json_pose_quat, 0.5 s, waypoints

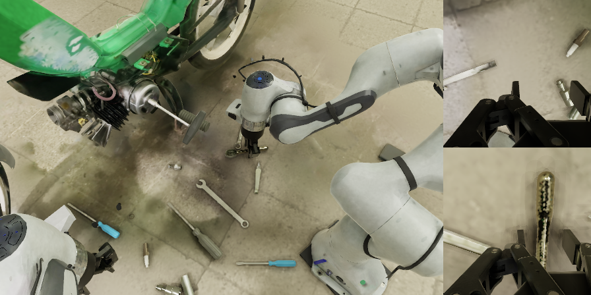R 424 -329 18, 0 0 -100, -89 46 0, 46. L 298 244 196, 0 0 -100, 14 -99 0, 59. Camera 50 86 904, 42 -33 -85, -61 -79 0
{"right": {"position": [0.424, -0.329, 0.018], "rotation": [0.001, -0.522, 0.853, 0.001], "gripper": 0.046}, "left": {"position": [0.298, 0.244, 0.196], "rotation": [0.000, -0.998, -0.070, -0.001], "gripper": 0.059}}

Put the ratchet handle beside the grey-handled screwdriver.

{"right": {"position": [0.424, -0.330, 0.021], "rotation": [-0.001, -0.526, 0.851, -0.003], "gripper": 0.000}, "left": {"position": [0.298, 0.245, 0.196], "rotation": [0.000, -0.998, -0.068, -0.001]}}
